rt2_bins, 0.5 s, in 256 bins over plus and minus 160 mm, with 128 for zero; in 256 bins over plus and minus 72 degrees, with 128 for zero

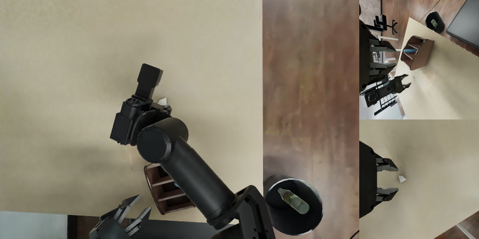R 522 -9 64, 24 -8 -97, -36 -93 -1, 52. L 270 -2 209, 51 -42 -75, 74 66 12, 31. Camera 458 -196 845, 3 15 -99, 1 -99 -15

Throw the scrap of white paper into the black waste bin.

0 135 125 104 129 130 125 132 128 128 128 128 128 128 181
